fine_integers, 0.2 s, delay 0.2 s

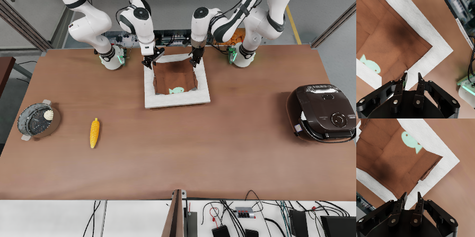R 179 -163 204, 1 -2 -100, 77 -64 2, 36. L 156 135 187, 2 3 -100, -77 64 0, 35. Camera 853 20 1052, -33 -1 -94, 0 100 -1
17853,-16266,20368,28290,13188,41,3570,15588,13530,18709,-13267,28206,257,3527

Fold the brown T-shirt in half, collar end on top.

12265,-16664,21043,25471,18383,-5,3590,10022,11887,21028,-18367,25476,-72,3564
